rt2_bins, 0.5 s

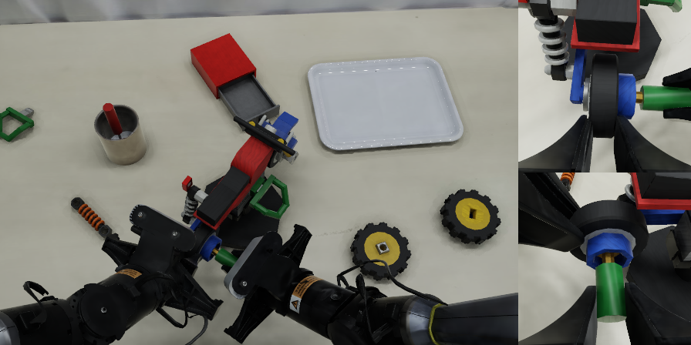R 201 19 82, 51 60 -61, 80 -59 10, 19. L 209 86 92, 55 -35 -76, -56 -83 -2, 18. Camera -6 20 737, 47 -5 -88, -4 -100 4

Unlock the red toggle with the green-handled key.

0 126 129 127 89 73 132 255 128 128 128 128 128 128 255
